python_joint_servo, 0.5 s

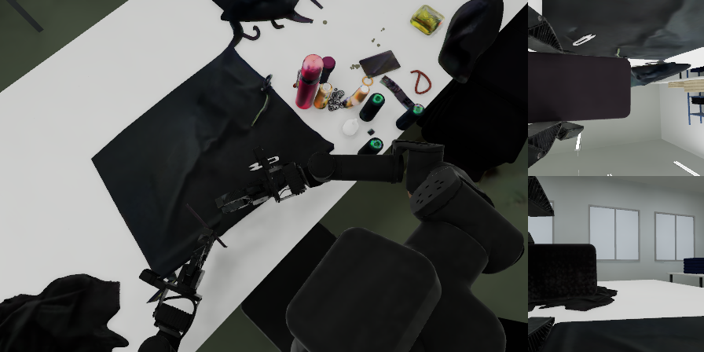R joints -8 -38 41 -98 -114 26 17, 383 44 160, 39 92 0, 0 0 -100, 105. L joints 10 26 6 -97 92 68 -23, 348 93 156, 41 -91 -2, -3 -3 100, 79. Camera 195 31 994, 18 -18 -97, -71 -71 0
right.servo_j([-0.144, -0.669, 0.719, -1.715, -1.994, 0.456, 0.297])
right.gripper.move(0.105)
left.servo_j([0.178, 0.450, 0.097, -1.686, 1.614, 1.191, -0.406])
left.gripper.move(0.079)

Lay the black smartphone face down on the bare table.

right.servo_j([-0.252, -0.828, 0.710, -1.690, -1.846, 0.588, 0.367])
right.gripper.move(0.095)
left.servo_j([0.122, 0.656, -0.009, -1.772, 1.264, 1.122, -0.704])
left.gripper.move(0.037)
